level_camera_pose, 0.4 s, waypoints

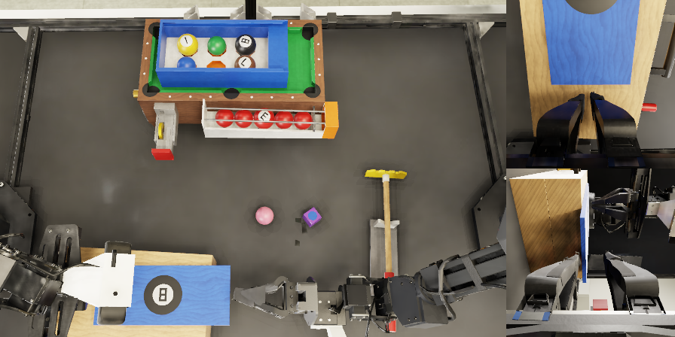R -19 694 44, -100 -1 1, 1 -100 -1, 25. L -242 683 52, 11 99 0, 0 0 -100, 5. Camera 782, -1 95 33, 100 1 0
R495673261400499501501400499025 L439671263511599500500500400005

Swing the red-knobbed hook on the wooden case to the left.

R488675262400500501500400499026 L437667251506599514495514401000
